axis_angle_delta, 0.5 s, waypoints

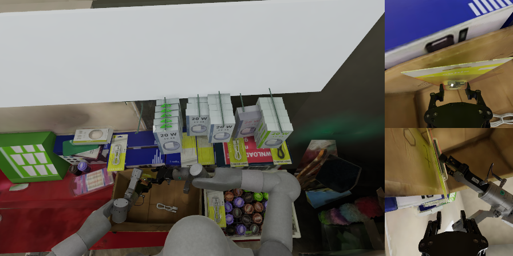R 374 206 252, 17 86 -48, -94 29 19, 41. L 377 275 111, 65 -21 -73, -31 -95 -1, 45. Camera 71 11 1237, 49 -1 -87, -5 -100 -2

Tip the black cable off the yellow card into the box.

right position: 0.2 0.5 -0.6; rotation: -0.10 -0.97 0.20 4.0; gripper: 4.0
left position: 0.1 -0.1 0.0; rotation: 0.44 0.86 -0.26 0.1; gripper: 3.8
